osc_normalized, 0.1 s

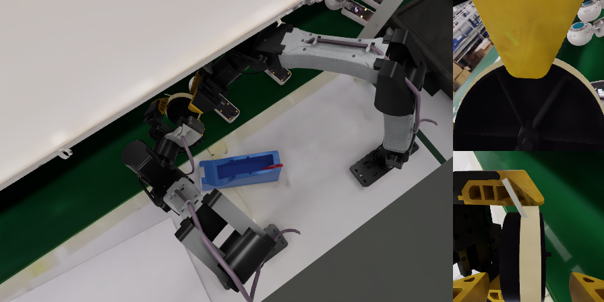R 386 136 177, 6 83 -56, 70 -44 -57, 55. L 388 177 146, 62 -76 -19, -69 -42 -59, 88. Camera 98 243 896, 19 -13 -97, -57 -82 0

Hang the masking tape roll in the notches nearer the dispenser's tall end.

[0.000, 0.000, 0.000, 0.000, 0.000, 0.000, -0.19, 0.000, 0.000, 0.000, 0.000, 0.000, 0.000, -0.62]
